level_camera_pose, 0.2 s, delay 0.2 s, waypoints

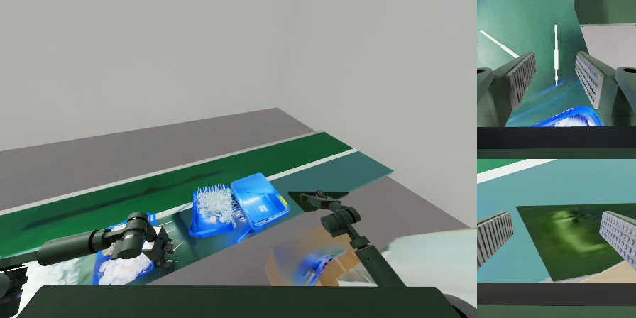R 412 735 564, -1 66 76, 100 4 -2, 85. L -326 803 260, 0 100 0, -2 0 -100, 44. Base. Camera 835, 0 63 78, 100 0 0
R603684391499566576600504498085 L419701315500600500498500400044 B500500500

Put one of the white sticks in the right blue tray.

L418702315500600500498500400016
